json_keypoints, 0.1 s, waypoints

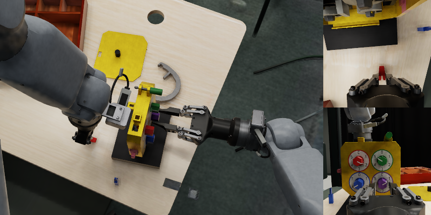R 441 187 81, -21 98 1, 98 21 0, 31. L 345 335 17, -2 14 -99, -99 -14 0, 15. Camera 108 33 1015, 35 15 -92, 40 -92 0
{"right": {"points": [466.7, 69.6, 80.0, 416.5, 181.6, 81.0, 466.4, 192.3, 80.8]}, "left": {"points": [347.8, 318.3, 136.2, 327.9, 332.3, 17.3, 362.8, 337.4, 17.3]}}

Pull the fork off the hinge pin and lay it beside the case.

{"right": {"points": [465.7, 69.5, 79.9, 415.8, 181.7, 81.1, 466.6, 192.3, 80.5]}, "left": {"points": [347.5, 318.4, 130.2, 335.4, 333.4, 11.3, 355.2, 336.3, 11.3]}}
